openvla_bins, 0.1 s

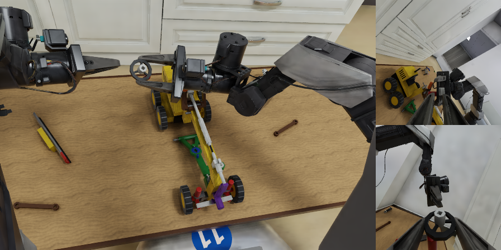R -91 -111 620, -98 -9 -19, 6 -99 15, 45. L -147 -117 589, 87 -16 47, 46 -11 -88, 15. Camera 992, 12 -57 -81

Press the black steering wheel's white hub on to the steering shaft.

129 121 122 132 131 127 0 128 128 128 128 128 128 42
